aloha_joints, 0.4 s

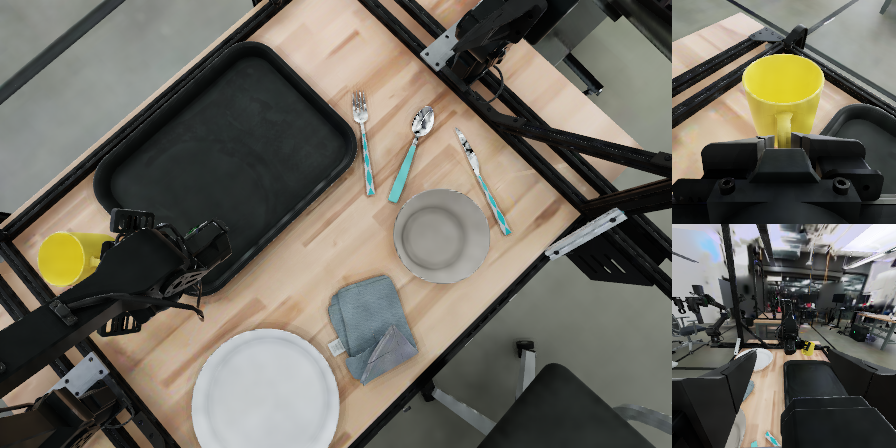R joints 0 22 44 -25 0 -3, 2 -241 379, 0 100 -4, 100 0 5, 80. L joints 6 107 67 -83 -44 39, 141 253 128, 64 45 -62, 64 -76 11, 12. Camera -116 -11 701, 10 -7 -99, -68 -73 -1
[0.106, 1.874, 1.177, -1.457, -0.763, 0.688, 0.15, 0.006, 0.391, 0.771, -0.440, -0.006, -0.048, 1.00]

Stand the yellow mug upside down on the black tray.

[0.188, 1.741, 1.212, -1.386, -0.701, 0.784, 0.00, 0.006, 0.391, 0.771, -0.440, -0.006, -0.048, 1.00]
